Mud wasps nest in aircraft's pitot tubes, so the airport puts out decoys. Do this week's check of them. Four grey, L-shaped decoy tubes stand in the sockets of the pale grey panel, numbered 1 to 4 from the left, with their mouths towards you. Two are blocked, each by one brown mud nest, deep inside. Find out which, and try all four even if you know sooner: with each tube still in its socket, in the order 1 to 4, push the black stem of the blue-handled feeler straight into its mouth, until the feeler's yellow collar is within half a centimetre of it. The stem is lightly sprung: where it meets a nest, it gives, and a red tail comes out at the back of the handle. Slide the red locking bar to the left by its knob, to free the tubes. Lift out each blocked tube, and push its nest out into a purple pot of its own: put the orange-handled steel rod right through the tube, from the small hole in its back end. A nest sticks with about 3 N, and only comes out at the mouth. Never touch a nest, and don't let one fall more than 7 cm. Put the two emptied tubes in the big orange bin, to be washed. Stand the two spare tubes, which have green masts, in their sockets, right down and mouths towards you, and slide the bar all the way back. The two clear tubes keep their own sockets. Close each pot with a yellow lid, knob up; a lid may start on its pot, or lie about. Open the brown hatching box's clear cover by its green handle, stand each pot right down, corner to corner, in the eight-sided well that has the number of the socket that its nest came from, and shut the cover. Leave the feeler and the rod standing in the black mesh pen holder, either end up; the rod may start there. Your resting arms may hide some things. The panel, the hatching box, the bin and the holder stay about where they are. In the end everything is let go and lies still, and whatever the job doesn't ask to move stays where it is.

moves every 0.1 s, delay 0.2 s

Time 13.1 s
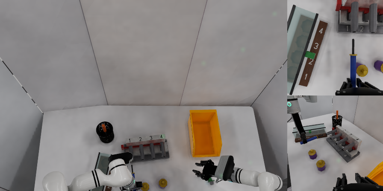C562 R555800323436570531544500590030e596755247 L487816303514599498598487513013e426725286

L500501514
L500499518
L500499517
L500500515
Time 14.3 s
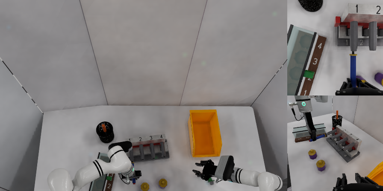C562 R555800323436570531544500590030e596755247 L485817315514599498598487512013e430724289

L501500504
hold
hold
hold
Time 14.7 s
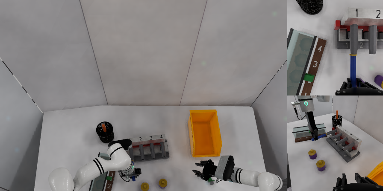C562 R555800323436570531544500590030e596755247 L485817317514599498598487512013e431723289

hold
L503500489
L505500478
L503501468
L501500466
L499501477
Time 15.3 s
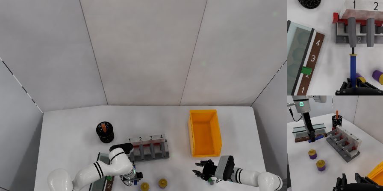C562 R555800323436570531544500590030e596755247 L487817311515599498598486512013e430724288

L511501489501501497490
L524500493501500494490
L532500500501500493490
L531500510501500493490
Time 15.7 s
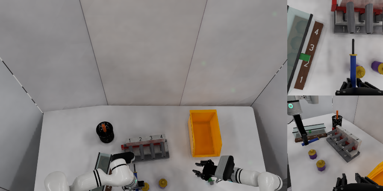C562 R555800323436570531544500590030e596755247 L491817303517599499598483512013e428726286

L518500509501500496490
L505500508
L498500512
L498500518
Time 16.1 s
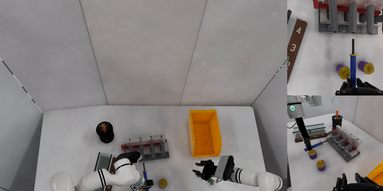C562 R555800323436570531544500590030e596755247 L500817306524597500596476512013e431728287

L499500518
L499499515
L500499508
L500500506
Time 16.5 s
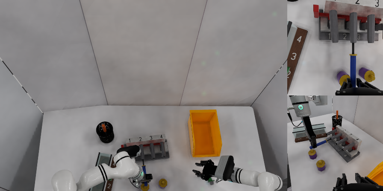C562 R555800323436570531544500590030e596755247 L499817312524597500596476512013e433727288

L500500507
L500500508
L500500507
L499500507
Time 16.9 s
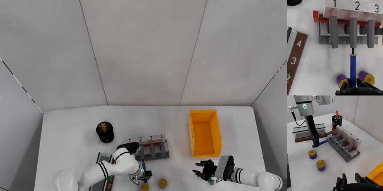C562 R555800323436570531544500590030e596755247 L499817315524597500596476512013e434727289

L499499507
L500499507
L500500504
hold
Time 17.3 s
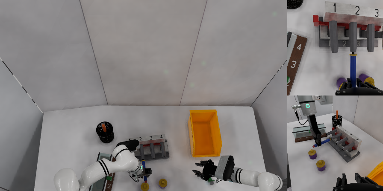C562 R555800323436570531544500590030e596755247 L499817318524597499596476512013e435726289

hold
hold
L501500490
L502500479
L502500470
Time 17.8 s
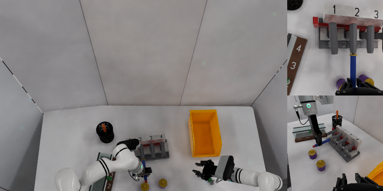C562 R555800323436570531544500590030e596755247 L499817318524597500596476512013e435726289

L501501467
L500501477
L511501489500501496490
L524500494501500493490
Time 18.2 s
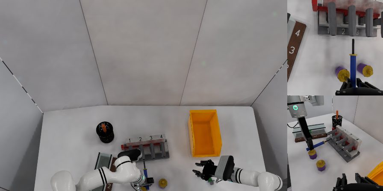C562 R555800323436570531544500590030e596755247 L501816307525597500596475512013e432728287

L532500500501500490490
L532500508501501490490
L517501508501499495490
L505500507
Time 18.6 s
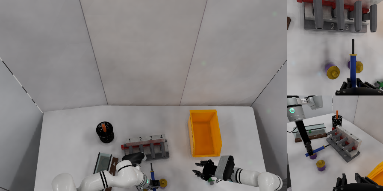C562 R555800323436570531544500590030e596755247 L510816306535594501593465510013e432731286

L499500512
L498499518
L499499517
L499499515
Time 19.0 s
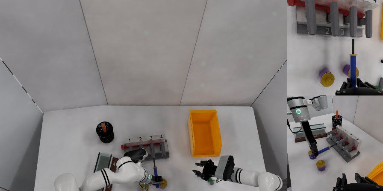C562 R555800323436570531544500590030e596755247 L512817311537593502592463511013e434732286

L500500507
L500500506
L500500507
L500499508
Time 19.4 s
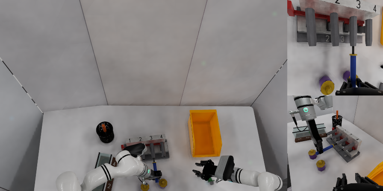C562 R555800323436570531544500590030e596755247 L512817316537593502592463511013e436730287

L500499506
L499500506
L499500506
L499500506
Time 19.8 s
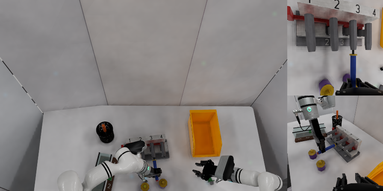C562 R555800323436570531544500590030e596755247 L512817319537593502592463511013e437730288

L500500504
hold
hold
hold
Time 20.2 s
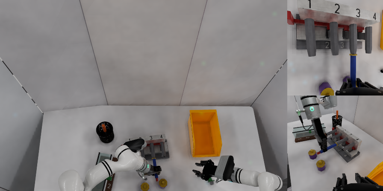C562 R555800323436570531544500590030e596755247 L512817321537593502592463511013e438730288

hold
L501499489
L502500478
L502501469
L502501467
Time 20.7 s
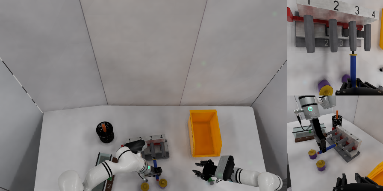C562 R555800323436570531544500590030e596755247 L513816318538593502592462511013e437730288

L502501478
L512501489500501497490
L524500493500500494490
L533500499500500492490
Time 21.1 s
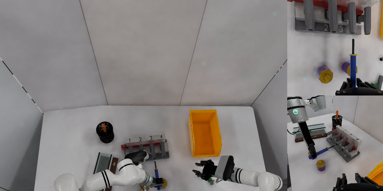C562 R555800323436570531544500590030e596755247 L514816307538592502592462511013e435732285

L531501509501500493490
L519500508501500495490
L507499507
L499500512
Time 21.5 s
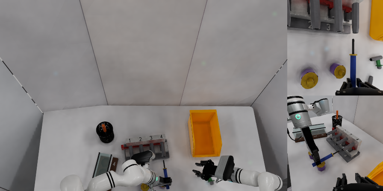C562 R555800323436570531544500590030e596755247 L525817309546589502588454510013e438735285

L498500517
L499499516
L500499514
L501499507
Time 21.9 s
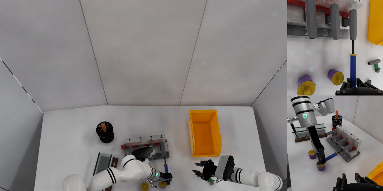C562 R555800323436570531544500590030e596755247 L525817314547588502588453510013e440734286

L500500505
L499500507
L499500507
L500500505
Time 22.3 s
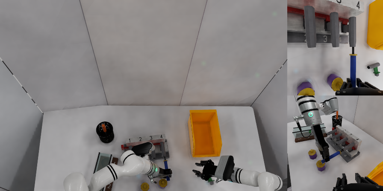C562 R555800323436570531544500590030e596755247 L525816318548588503587452510013e442733287

L500500505
L500500505
L500500505
L500500502
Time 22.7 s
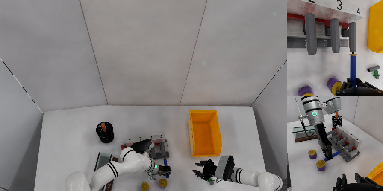C562 R555800323436570531544500590030e596755247 L525816321548588503587452510013e443733287

hold
hold
hold
hold
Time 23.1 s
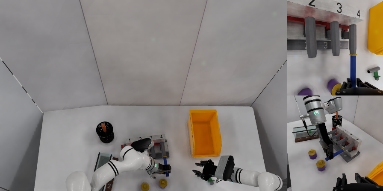C562 R555800323436570531544500590030e596755247 L524816322548588503587452510013e444733288

L502500488
L504500478
L503501471
L502501469
L501501479
R487506495499495497500 L496492493499496498490
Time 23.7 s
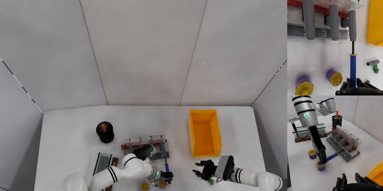C562 R555800323436570531544500590030e596755248 L527816312548588502587452511013e440734286

R474512490498490493500 L493483499497492495490
R475509491499490495500 L493485500498493496490
R476509491499491495500 L491482505497491495490
R473513489498489493500 L490474510497489492490
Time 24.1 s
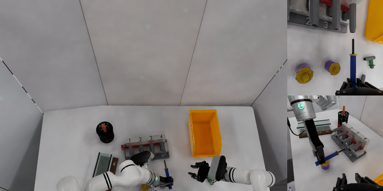C562 R549803321438574525537499593030e595755250 L526812308551586503584449517013e435735284

R474509491499490495500e497499510 L489479510497490494490
R476509492499491495500e498498511 L489478509497490494490
R474512490499490493500 L490472510496488492490
R477509492499491495500 L490479509497490493490
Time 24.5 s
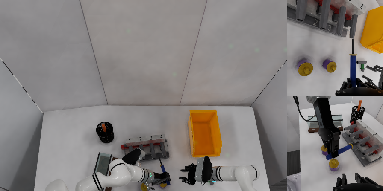C562 R539808317442580515524499597030e592755254 L523803311559581506576443531013e427734281

R475509492499491495500 L490479509497490493490
R472514489498490493500 L489473510496488492490
R475510490499491495500e494495516 L490478510497491494490
R489504496500496498500e505494510 L490478509497490493490
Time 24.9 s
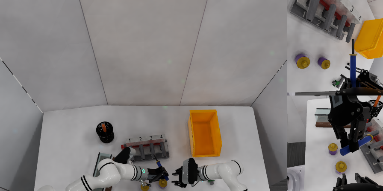C562 R529813313448585506511500599030e589755259 L520792314566574512563437546013e420734276

L489471510495487491490
L491479508497491494490
L490479509497491494490e492503488
L489472511496488491490e490503485
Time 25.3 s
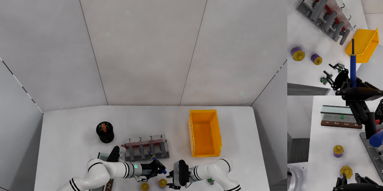C562 R525815311450587503505500600030e588753263 L517782318571568518548434558013e414733272

Re507495504 L491480508497491494490
Re509495504 L489482509497490494490
R502499501 L486476513496486490490
L482477518495484489490
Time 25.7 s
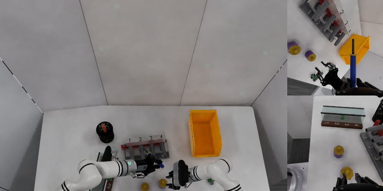C562 R524815311450587502505500600030e589753263 L513772321575562525533433567013e411733268

L480482519494485490490
L478487521495485490490
L477492522495484489490
L475497524494484489490
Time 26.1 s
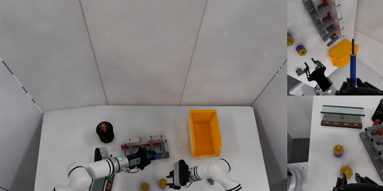C562 R525815311450587502505500600030e590752263 L507763329577553537507436576013e408735261

Re506496504 L474499525494484489490
Re507495504 L473500526495484489490
L474501525495485489490
L473501526494484489490
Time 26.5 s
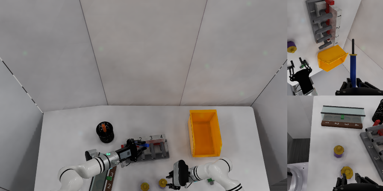C562 R524815311450587502505500600030e591752264 L497761339574544550480443580013e407738254

L474500526494484488490
L474501526495485489490e510513492
L474502525495484489490
L475504524494484489490
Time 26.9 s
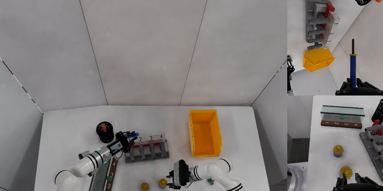C562 R525815311450587503505500600030e592751264 L486761350568537563454455577013e409742250

L475505523495485490490
L475507523495485490490
L477509522495484489490
L478512521495484490490
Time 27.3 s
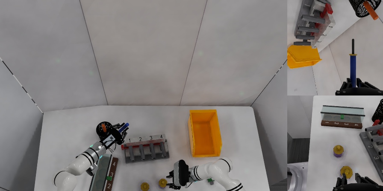C562 R525815311450587503505500600030e592751264 L476762360559533574432471567013e413747248

L479514519495485490490
L479515519495485490490
Re504497503 L481516518495485489490
Re504497503 L483516518495485489490
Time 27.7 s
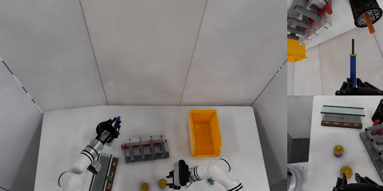C562 R525815311450587503505500600030e593751264 L467767368546531583415488551013e420751248

L483516518495485490490
L484515517497491494490
L487514515499496498490
L489508511
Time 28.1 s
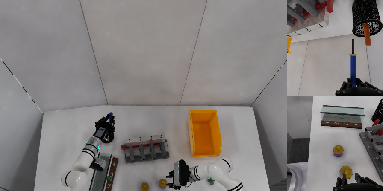C562 R525814311450587503505500600030e593750265 L460774376532532589406505533013e428756249

L491503508e487492507
L489501508e484490507
L488500506
L491499505
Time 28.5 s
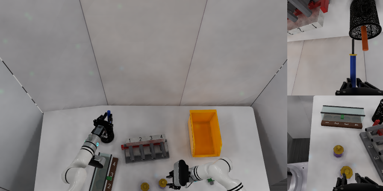C562 R525815311450587503505500600030e593750265 L456778380531532589405506530013e426754252

L493500505
L491499505
L495499503
L495500503
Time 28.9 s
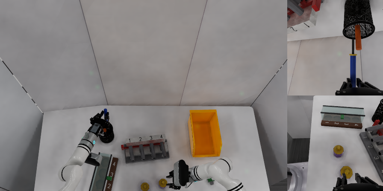C562 R525814311450587503505500600030e594750265 L453778382530532590405506530013e423752254

L495500503
L493500504
L493500504
L495500503
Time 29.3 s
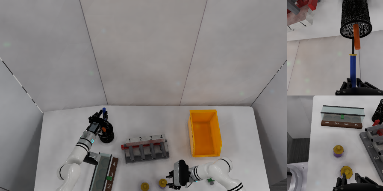C562 R525814311450587503505500600030e594750265 L451778383530532590405506530013e422751255

L497499501
hold
hold
hold
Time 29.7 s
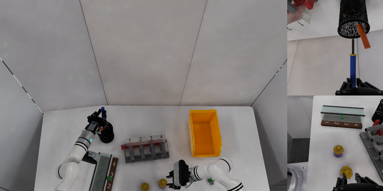C562 R525814311450587503505500600030e594750265 L450778384530532590405506530013e421750256

hold
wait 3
R493510500500497500500 L502514497
R487520500500495500500 L504527494500500501490
R486521500499497500500 L505537491499500500490
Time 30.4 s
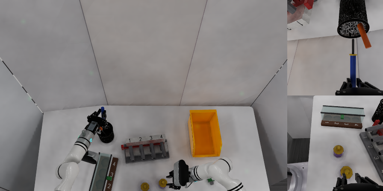C562 R524815311450587502504500600030e593750265 L450778384530532590405505530013e422750256

R487518500 L505534492500500500490
R491513500 L505534492499499499490
R494508499 L507534492499500499490
R498503500500500500470 L508530493
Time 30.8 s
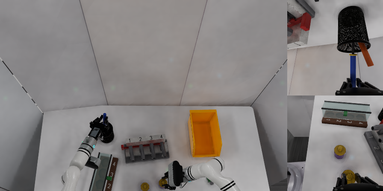C562 R520823312450587500501500600030e589751267 L451791381530532590405500531013e427754254

R499501499500499500470e505497503 L509523494500500498490
R500501499500499500483e507496503 L509517496
R502501501500500500488 L507516496
R501501501500501500488 L506508498
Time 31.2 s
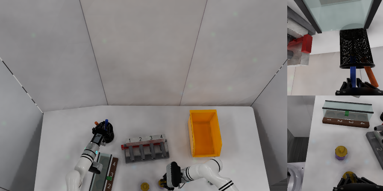C562 R518824311450587500500500600012e588751267 L452802378529532590405498531013e435757254

R501501500500500500488 L505502500
R501493499 L503500501500500500516
R501485499 L502500500500500500516
R499473501 L502500500500500500513e493498499
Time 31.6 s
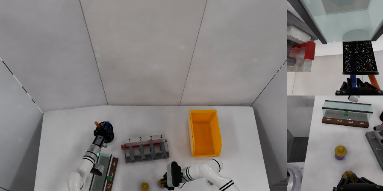C562 R519824311450587500500500600012e589751268 L453805378529532590405500531014e437757254

R500467501 Le492498499
R500479501 L496500500
R501494501 L497493495
L499485490
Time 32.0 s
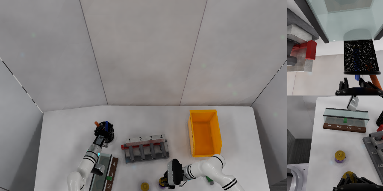C562 R518814311450586500500501600012e591749269 L453805378529532590405500531028e436757254

L495483491
L495487493
L498489494
L499492494
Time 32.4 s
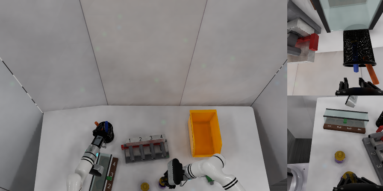C562 R519813312450587500500500600012e592748270 L453799375529532590405501531028e430756249

L499494495
L500496496
L501498496
L502498496
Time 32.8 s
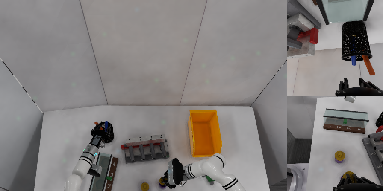C562 R519813312450587500500500600012e592748270 L452794374529532590405500531028e424754247

L501498495
L501498495
L501501496
L502503497
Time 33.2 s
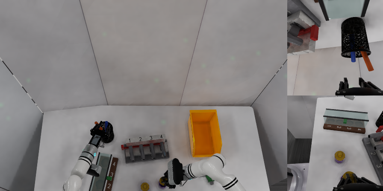C562 R519813312450587500500500600012e592748270 L451792374529532590405499531028e421752247

L503504497
L504505497
L504504497
L503503498
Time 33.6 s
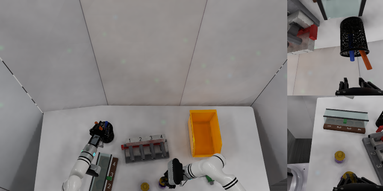C562 R519813312450587500500500600012e592748270 L451791373529532590405499531028e419751247

L501501499
hold
hold
R508499510500504500490 L489501496496499500495
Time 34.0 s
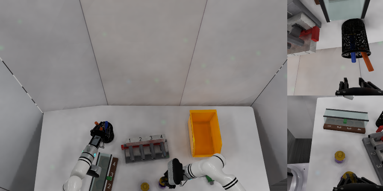C562 R519813312450587500500500600012e592748270 L451792373529532590405499531028e418751247

R508499510500504500490 L486499495494498500495
R513498517501506500490 L483492497496499504500
R509498511500504500490 L481495497495497505500e513513488
R511498514500504500490 L476501493492495505500e518518487
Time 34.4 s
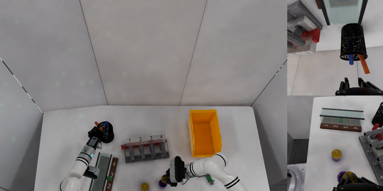C562 R521813315450587502504500600012e593748270 L448792371529537588405505529024e412746248

R513508517500507500490 L476508487488494503500
R518519522501510500490 L477504486487494502500
R515520517500509500490 L481502488489496502500
R510521512500507500490 L492506485487495502500
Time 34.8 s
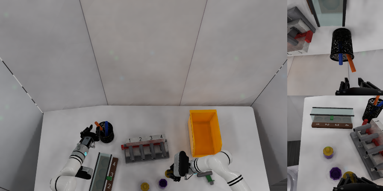C562 R526815321450587506513500599012e594747270 L439791368521549585402504522024e415749245

R506524510501505500490 L500507481484493502500
R505524506500503500490 L515510480484493503500
R502521503 L523514481484493502500
R499512502 L520509489490497501500
